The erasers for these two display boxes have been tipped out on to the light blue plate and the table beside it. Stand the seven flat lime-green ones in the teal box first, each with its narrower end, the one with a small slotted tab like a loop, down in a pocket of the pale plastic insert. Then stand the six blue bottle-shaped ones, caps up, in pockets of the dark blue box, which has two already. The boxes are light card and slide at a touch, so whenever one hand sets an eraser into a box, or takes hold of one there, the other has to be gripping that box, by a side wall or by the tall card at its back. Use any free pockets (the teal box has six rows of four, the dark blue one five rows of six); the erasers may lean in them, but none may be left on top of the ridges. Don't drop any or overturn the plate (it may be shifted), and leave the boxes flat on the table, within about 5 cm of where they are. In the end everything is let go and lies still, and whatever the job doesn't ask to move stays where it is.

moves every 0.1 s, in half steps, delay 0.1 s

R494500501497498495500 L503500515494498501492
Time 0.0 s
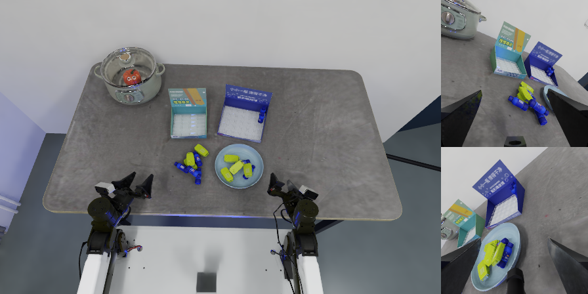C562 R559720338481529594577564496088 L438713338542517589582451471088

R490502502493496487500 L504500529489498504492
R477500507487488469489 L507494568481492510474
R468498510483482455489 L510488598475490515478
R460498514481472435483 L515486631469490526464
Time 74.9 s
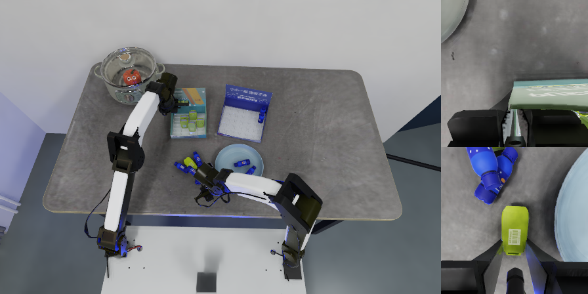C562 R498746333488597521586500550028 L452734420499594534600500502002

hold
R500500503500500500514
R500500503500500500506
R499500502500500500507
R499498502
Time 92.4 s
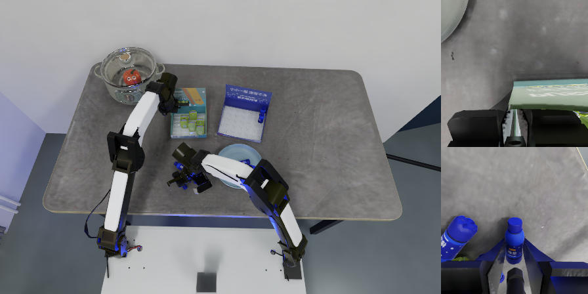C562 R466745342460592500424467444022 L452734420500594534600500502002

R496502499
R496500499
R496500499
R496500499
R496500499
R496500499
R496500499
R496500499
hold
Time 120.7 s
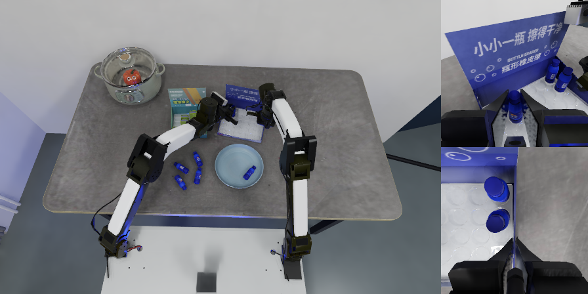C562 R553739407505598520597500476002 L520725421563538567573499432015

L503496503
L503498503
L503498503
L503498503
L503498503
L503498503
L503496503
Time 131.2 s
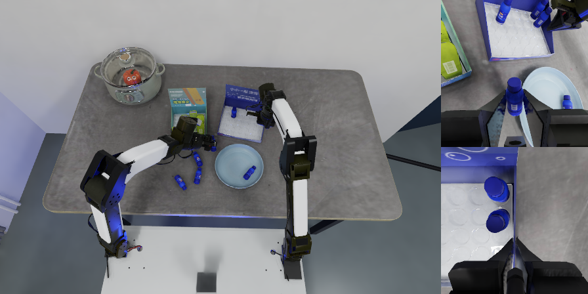C562 R553739407505598520597500476002 L500727379563566542577459450021

L588478566591538502490
L588484564576528502490
L582492561550516499490
L576500559530508498490
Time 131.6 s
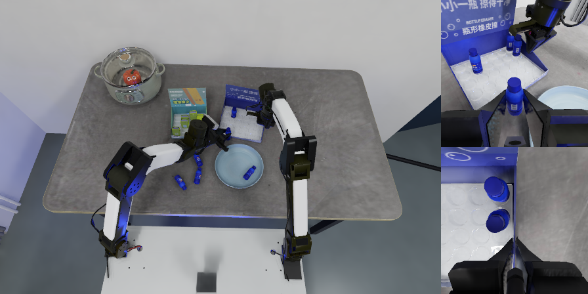C562 R553739407505598520597500476002 L516728391573543553562492422021

L564506552514502499490
L557508544507500498490
L545510534
L535508526
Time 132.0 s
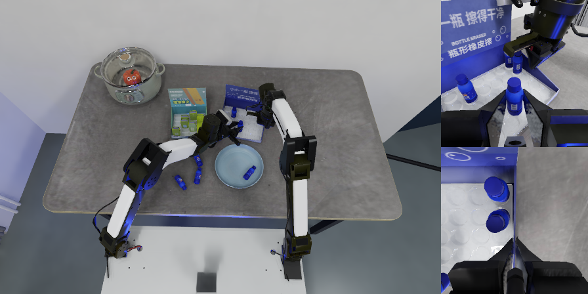C562 R553739407505598520597500476002 L528730400574538555560499420021

L523506519
L517502514
L509500508
L506500502
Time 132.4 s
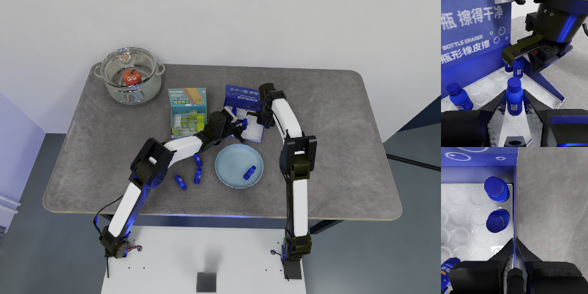C562 R553739407505598520597500476002 L532731403574538555560499420021

hold
hold
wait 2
L503498503
L502496501
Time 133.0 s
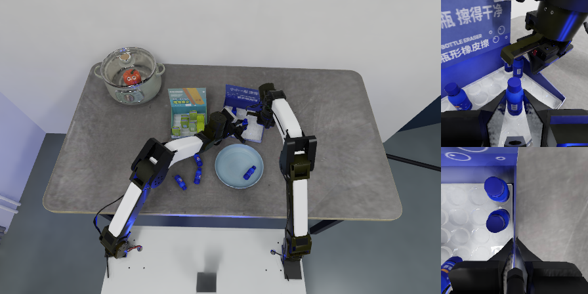C562 R553739407505598520597500476002 L532731403574538555560499420021

L502496501
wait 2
L502500501
L503502503
L503510503
L503514503
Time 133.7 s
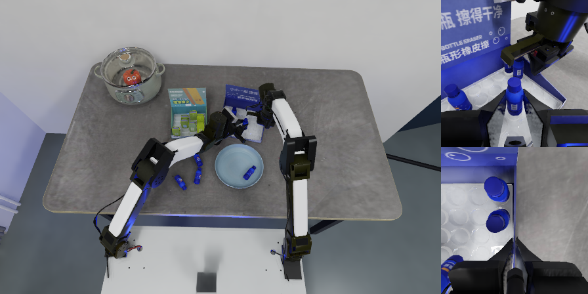C562 R553739407505598520597500476002 L533731404574537556560499420021

L502518501
L502518501
L500514500
L500512500
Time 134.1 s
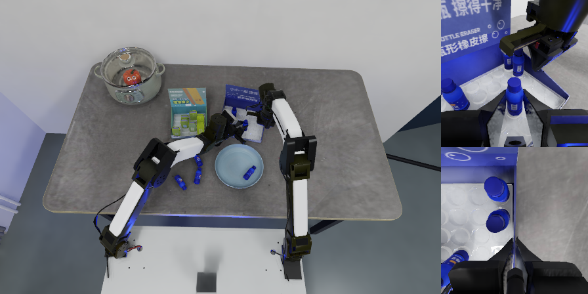C562 R553739407505598520597500476002 L533735404574537556560499420021

L500506500
L500504500
hold
hold
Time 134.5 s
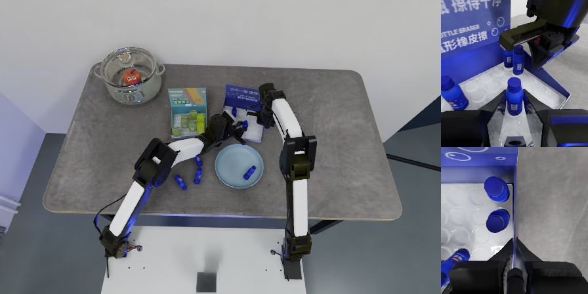C562 R553739407505598520597500476002 L533736404574537556560499420021

L500502500502502501514
L500502500502502501506
hold
hold
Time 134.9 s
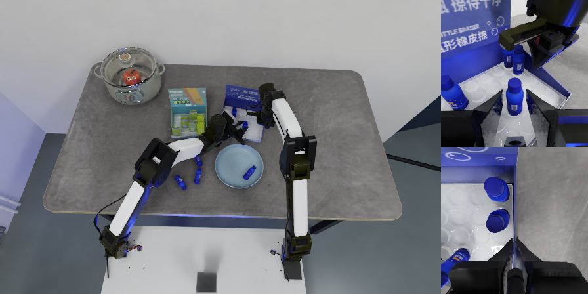C562 R553739407505598520597500476002 L533736404574537556560499420029

hold
hold
hold
L497500500500500500507
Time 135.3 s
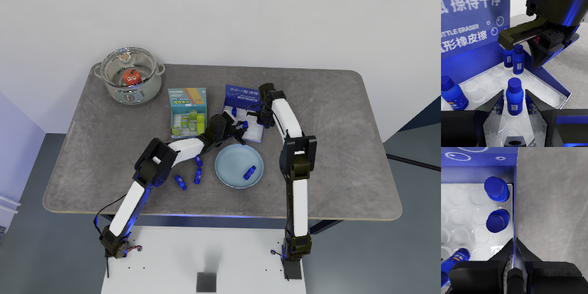C562 R553739407505598520597500476002 L533736404574537556560500420027

L498498499500500500507
L491494492500500500506
L483490486
L465474474496500502500
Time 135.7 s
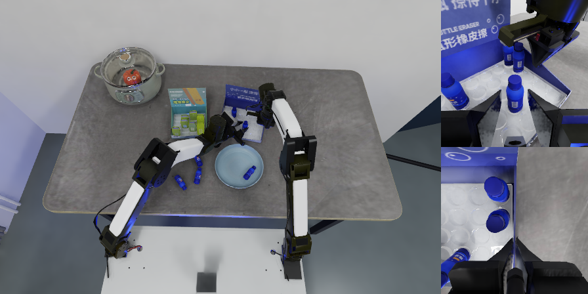C562 R553739407505598520597500476002 L532737403574538556560500420034

L451456462494498501500
L435456444477494507500
L425464431459490513500
L417484415433484525500
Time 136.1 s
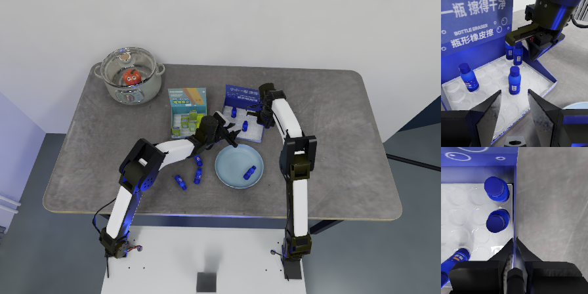C562 R553739407505598520597500476002 L522729395571545554562495422035

L412502405415476534500
L405522395405468544500
L399528390400464550500
L396530387403460555500
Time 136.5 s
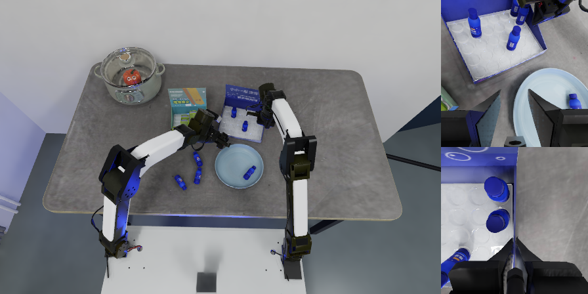C562 R553739407505598520597500476002 L508727380552579532575474439035

L394530383407458561500
L401532391420462561500
L412524402430466557500
L434512429452476543500
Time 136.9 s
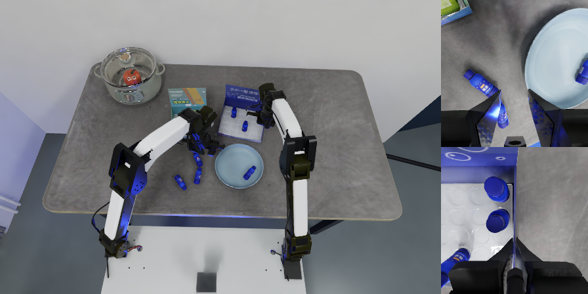C562 R553739407505598520597500476002 L492731362518598492594480472035

L452504448469482532500
L471498472485490519500
L484496485492496509500
L489496491496498505500
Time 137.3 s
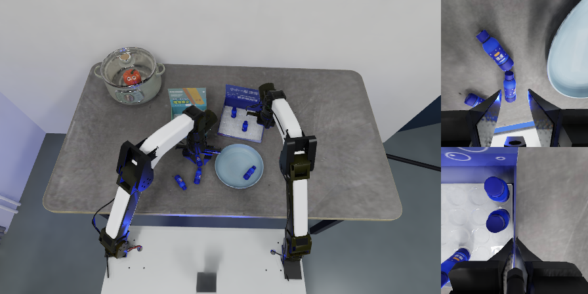C562 R553739407505598520597500476002 L486732355505597476598491484035

L491496492
L491496492
L491496492
L491496492
L492496491
L494498495
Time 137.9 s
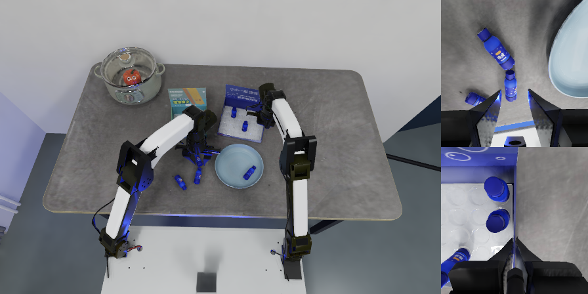C562 R553739407505598520597500476002 L485732355504597476598492484035

L495498496
L497498497
L497498497
L495498496
L497498497
L497498497
L497498497
L497498497
L497498497
L497498497
hold
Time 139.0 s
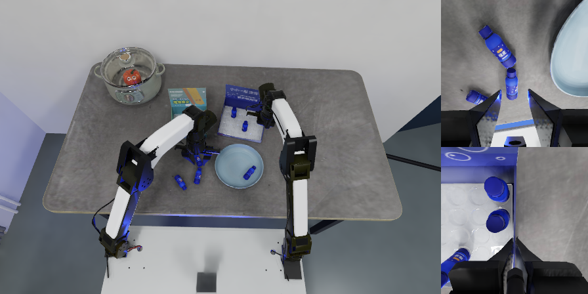C562 R553739407505598520597500476002 L485732355503597475598493484035

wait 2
L497510497495500503500
L498522496489500507500
L496544492483502512500
L494558488477500515500
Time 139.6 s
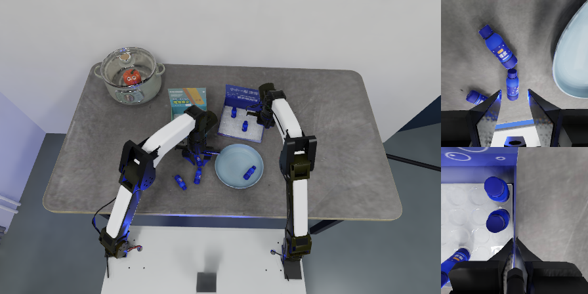C562 R553739407505598520597500476002 L484734354500596471599495485035

L495554483483500512500
L497546482491500505500
L500530487
L503522493
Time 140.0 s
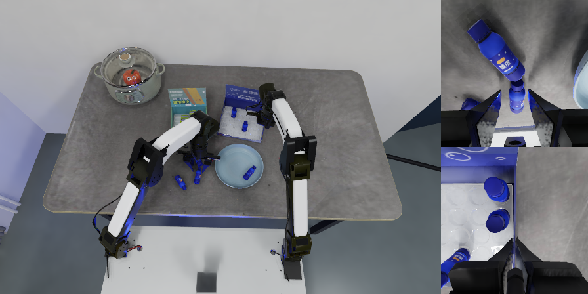C562 R553739407505598520597500476002 L483744351493593463599501484035

L505510497
L504502498
L503500500500500497482
L503500500498500499482
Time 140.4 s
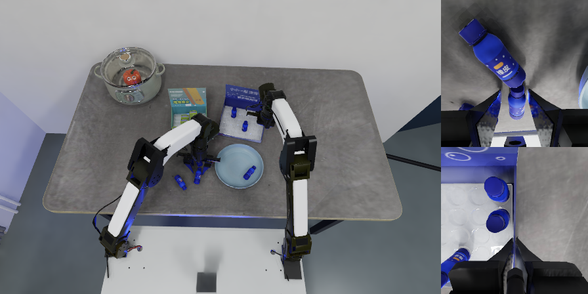C562 R553739407505598520597500476002 L483746351494593463599501484035

L503498500498500499482
L501496498498500499488
L501498496497500500489
L501500496497500500489
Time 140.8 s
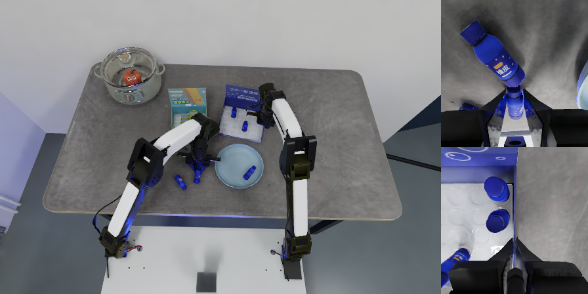C562 R553739407505598520597500476002 L483745351494593463599500484021

L500500497498500499489
hold
hold
hold
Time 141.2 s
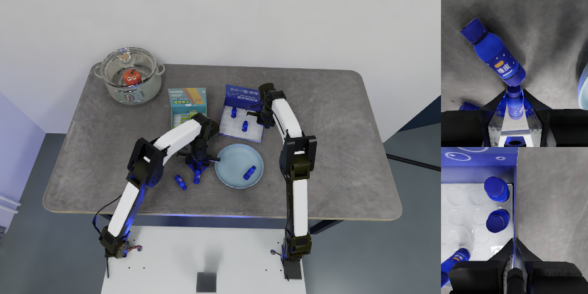C562 R553739407505598520597500476002 L483745351494593463599501484021

hold
L503492500
L503484500
L502464507506502492490
L503452513513504484490
